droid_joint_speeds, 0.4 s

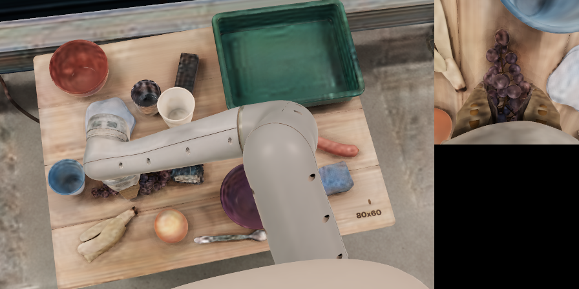R joints 10 60 62 81 -54 71 -16, 532 164 10, 0 0 -100, 100 8 0, 71. Camera 157 31 1332, 30 -7 -95, -22 -97 0

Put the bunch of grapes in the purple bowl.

[-0.06, -0.18, 0.10, 0.05, 0.13, 0.11, -0.01, 0.83]
